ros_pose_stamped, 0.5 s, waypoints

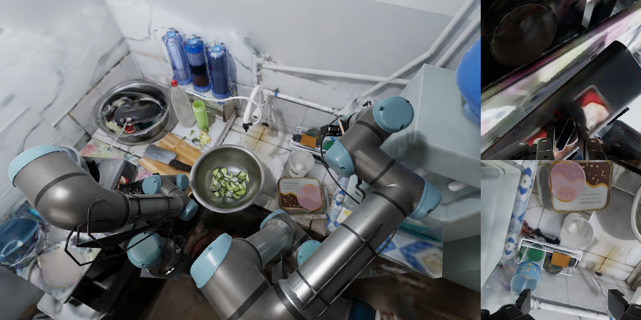R 370 -350 426, 47 -1 -88, 1 100 0, 88. L 280 509 73, 2 94 -34, -75 23 62, 30. Camera -114 -50 1077, 49 3 -87, 6 -100 -1
right_pose: {position: {x: 0.3703, y: -0.3501, z: 0.4262}, orientation: {x: 0.007, y: 0.971, z: -0.002, w: 0.241}}
right_gripper: {position: 0.0875}
left_pose: {position: {x: 0.2797, y: 0.5092, z: 0.0727}, orientation: {x: -0.333, y: 0.747, z: 0.521, w: 0.245}}
left_gripper: {position: 0.0302}

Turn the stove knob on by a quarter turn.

right_gripper: {position: 0.0876}
left_pose: {position: {x: 0.2967, y: 0.4885, z: 0.1197}, orientation: {x: -0.332, y: 0.747, z: 0.521, w: 0.244}}
left_gripper: {position: 0.0304}
